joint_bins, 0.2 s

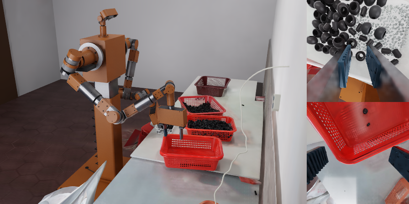R joints 149 -79 -111 -70 28 118 -60, 549 -266 189, 9 2 -100, 97 -21 8, 88. L joints -85 -110 146 -97 38 114 -56, 331 141 38, 21 30 -93, 26 -93 -24, 21. Camera 954 -1673 916, -33 88 -34, 94 35 0

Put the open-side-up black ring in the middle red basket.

128 128 128 128 128 128 128 254 129 128 128 130 128 126 127 59
